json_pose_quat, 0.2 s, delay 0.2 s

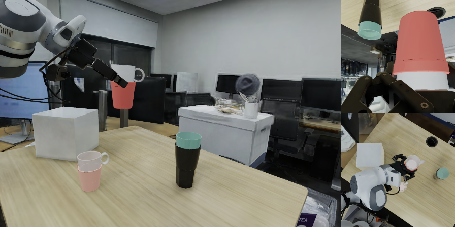R 539 -131 293, 66 -48 -58, 59 81 -1, 76. Camera 137 -593 336, 80 56 -21, 58 -81 5
{"arm": {"position": [0.539, -0.131, 0.293], "rotation": [0.438, 0.272, 0.845, -0.144], "gripper": 0.076}}

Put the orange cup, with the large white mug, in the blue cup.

{"arm": {"position": [0.567, -0.189, 0.295], "rotation": [0.435, 0.303, 0.833, -0.158], "gripper": 0.036}}
